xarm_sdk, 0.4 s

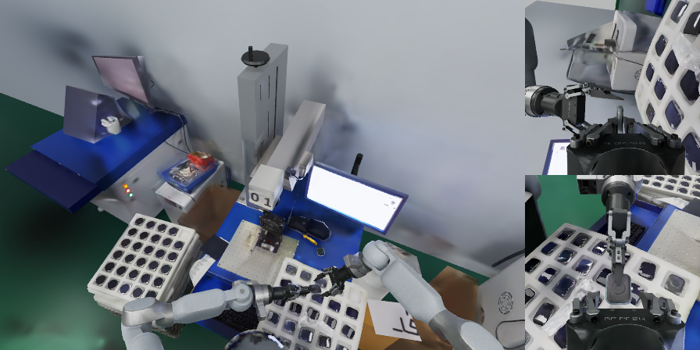R 399 -206 154, -13 63 -76, 98 21 1, 61. L 391 -186 153, 20 -96 -18, -9 16 -98, 11. Camera -40 -18 1295, 68 4 -73, 5 -100 -1
right.set_servo_cartesian([399.1, -206.3, 154.0, 179.4, -40.3, 102.6])
right.set_gripper_position(513)
left.set_servo_cartesian([391.0, -185.7, 152.6, -100.1, -3.2, -167.9])
left.set_gripper_position(92)

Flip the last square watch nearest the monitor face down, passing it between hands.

right.set_servo_cartesian([399.2, -206.1, 154.2, 179.4, -40.3, 102.5])
right.set_gripper_position(520)
left.set_servo_cartesian([393.5, -183.8, 152.1, -100.0, 0.1, -167.9])
left.set_gripper_position(0)
